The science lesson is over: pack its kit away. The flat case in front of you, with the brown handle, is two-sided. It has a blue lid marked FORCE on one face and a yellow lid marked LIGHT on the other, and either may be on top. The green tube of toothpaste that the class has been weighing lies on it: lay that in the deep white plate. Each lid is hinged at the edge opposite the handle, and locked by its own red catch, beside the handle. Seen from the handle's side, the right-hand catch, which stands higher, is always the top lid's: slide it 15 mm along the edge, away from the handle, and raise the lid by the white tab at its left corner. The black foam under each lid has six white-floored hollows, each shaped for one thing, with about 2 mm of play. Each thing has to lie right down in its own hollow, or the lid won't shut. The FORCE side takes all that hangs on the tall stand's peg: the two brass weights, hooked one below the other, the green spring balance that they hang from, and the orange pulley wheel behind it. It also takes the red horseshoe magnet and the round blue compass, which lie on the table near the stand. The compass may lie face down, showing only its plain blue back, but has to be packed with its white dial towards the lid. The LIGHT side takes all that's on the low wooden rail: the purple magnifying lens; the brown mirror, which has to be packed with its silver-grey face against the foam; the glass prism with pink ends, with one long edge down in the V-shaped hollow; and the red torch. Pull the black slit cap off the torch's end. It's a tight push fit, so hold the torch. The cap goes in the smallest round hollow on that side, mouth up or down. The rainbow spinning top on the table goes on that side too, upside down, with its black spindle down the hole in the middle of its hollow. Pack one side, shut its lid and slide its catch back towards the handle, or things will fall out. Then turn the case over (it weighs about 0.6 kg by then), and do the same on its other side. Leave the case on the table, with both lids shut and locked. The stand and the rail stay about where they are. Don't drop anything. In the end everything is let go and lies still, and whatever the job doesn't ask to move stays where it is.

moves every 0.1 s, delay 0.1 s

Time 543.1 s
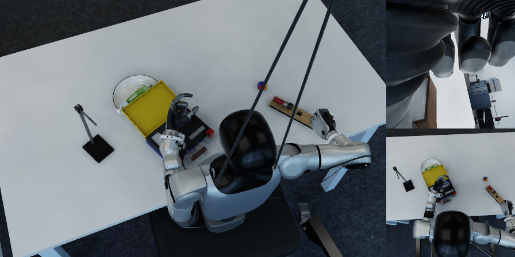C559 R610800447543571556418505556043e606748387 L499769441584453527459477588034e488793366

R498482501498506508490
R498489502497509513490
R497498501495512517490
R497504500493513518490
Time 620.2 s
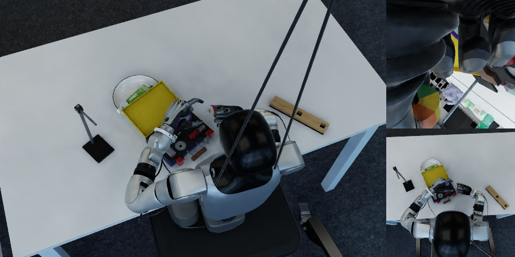C559 R514784442435424496432556547034e560791401 L504777437595529515505442581051e459779368

R497491492496498508490
R497492491496498508490
R497492492496498508490
R498494493497499507490
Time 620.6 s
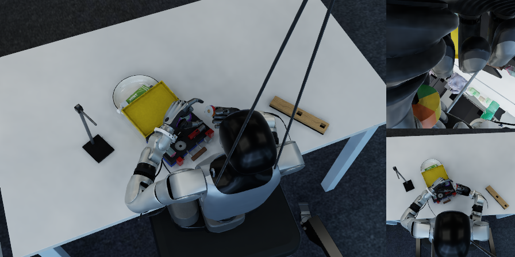C559 R513782440441420499427553544034e559791399 L504777437595529515505442581051e459779368

R499495495498499505490
R499496497499499503490
R499497497
R499497497
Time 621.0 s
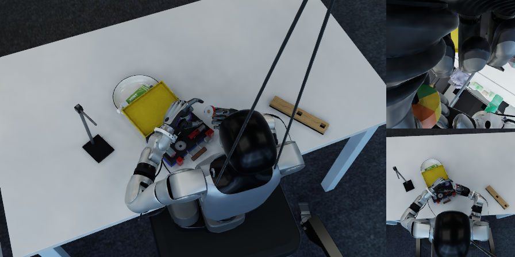C559 R513781440443418501426552542034e558791398 L504777437595529515505442581051e459779368

R499497497
R499498498
hold
hold
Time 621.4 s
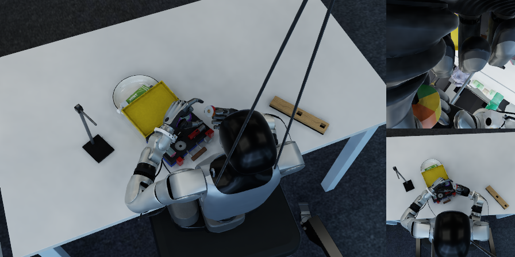C559 R513780439444417500425551542034e558791398 L504777437595529515505442581051e460779368

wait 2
L506501503
L511502504500501501500
L511503504
L510504503
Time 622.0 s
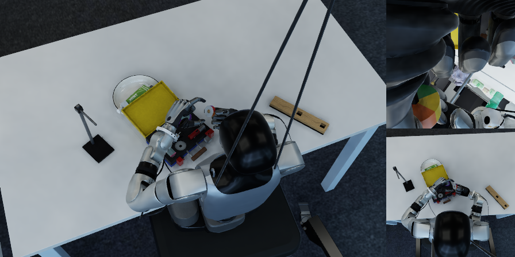C559 R513780439445417500424550542034e558791398 L506777438595529514506442581051e460779369

L509504502
L509503502
L506502501
L506502501
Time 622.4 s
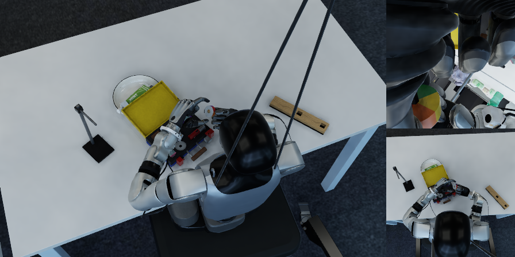C559 R513780439445417500424550542034e558791398 L508778439594530514506442581051e462780370

L507503501
L509503502
L507502501
L504502501
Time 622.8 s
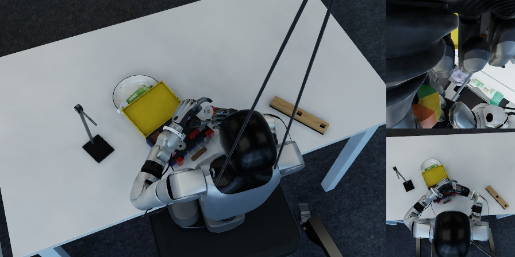C559 R513780439445417500424550542034e558791398 L511779439594530514506442581051e462781371

hold
L501500500499500500460
L501501500499500501460
L501501500499500501468
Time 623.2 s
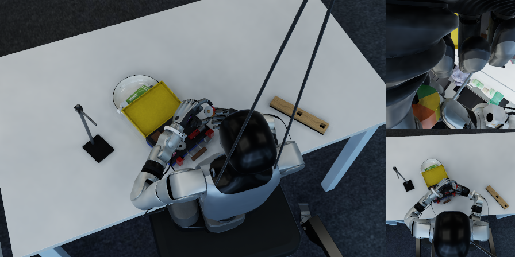C559 R513780439445417500424550542034e558791398 L511779439594530514506442581035e463781371

L501501500499500500468
L501501500499500500468
hold
hold
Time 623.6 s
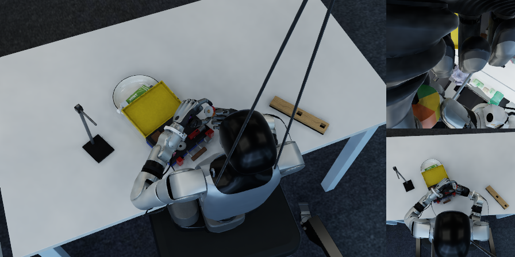C559 R513780439445417501424550542034e558791398 L511779439594531514506442581035e463781371

hold
hold
R500500500501500500521
R500500500501500500521
R500500500501500500518
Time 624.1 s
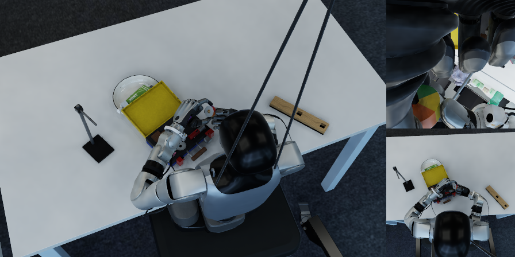C559 R513780439445417500424550542040e558791398 L511779439594531514507443582035e463781371

R500500500500500500505 L499498500
L499498500
L499498500
L499498500
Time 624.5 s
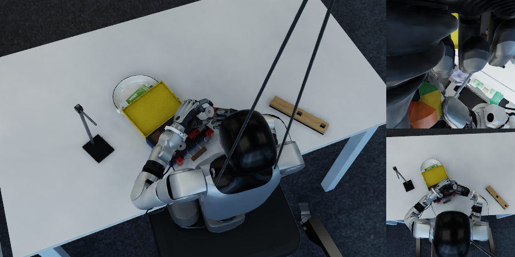C559 R513780439445417500424550542047e558791398 L512779439594531514507443582035e463781371

hold
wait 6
R505507500
R510515500
R512519500501500499500 L493505496496500506490
